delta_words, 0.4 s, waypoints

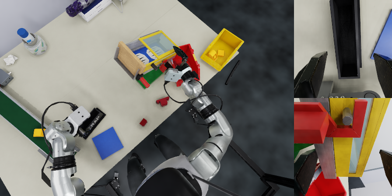R 97 681 368, -56 5 83, 35 -89 29, 80. L -257 737 89, 19 95 25, 72 4 -69, 59. Camera 823, 0 96 26, 100 0 0

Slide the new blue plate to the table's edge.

R left 8 down 9 away 8 tipnear 1 close 40 L right 17 up 15 near 4 tipaway 2 cw 19 tipleft 9 open 1
